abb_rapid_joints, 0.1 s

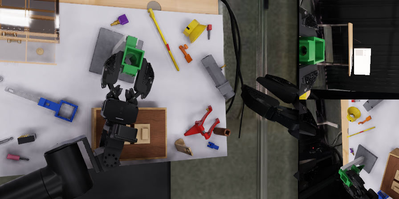R joints 4 -75 -38 -139 20 -54 60, 345 -195 371, 57 43 -70, -34 90 28, 49. L joints -11 45 -61 -132 25 2 54, 420 36 217, 97 -25 0, -25 -97 1, 48. Camera 292 202 876, 4 -30 -95, -1 -95 30
T_ROB_R: MoveAbsJ [4.3,-75.4,-38.0,-139.1,20.0,-54.2,60.2], vmax, fine, tool0;
T_ROB_R: g_MoveTo 48.7;
T_ROB_L: MoveAbsJ [-10.6,45.3,-60.8,-132.0,25.1,1.9,53.6], vmax, fine, tool0;
T_ROB_L: g_MoveTo 48.1;

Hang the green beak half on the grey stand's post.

T_ROB_R: g_MoveTo 48.6;
T_ROB_L: MoveAbsJ [-10.6,45.6,-60.8,-131.8,25.2,1.4,52.9], vmax, fine, tool0;
T_ROB_L: g_MoveTo 63.0;
